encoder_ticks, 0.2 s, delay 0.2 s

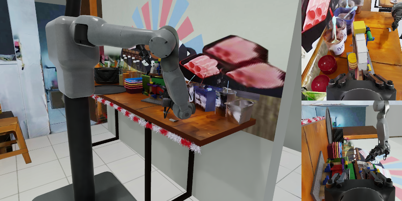R joints 16 31 -110 76 -42 28 78, 454 -162 157, 29 95 13, 0 -13 99, 34. L joints -32 -47 55 -58 -35 20 80, 621 186 288, 9 -64 -76, -99 -14 0, 19. Camera -308 -1114 399, 57 78 -25, 81 -58 1
2236,2406,802,2911,1574,2363,2936,34,1684,1511,2670,1388,1645,2280,2959,19

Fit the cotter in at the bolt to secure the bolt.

2322,2439,783,2790,1329,2364,3000,34,1668,1511,2703,1389,1620,2271,2949,19
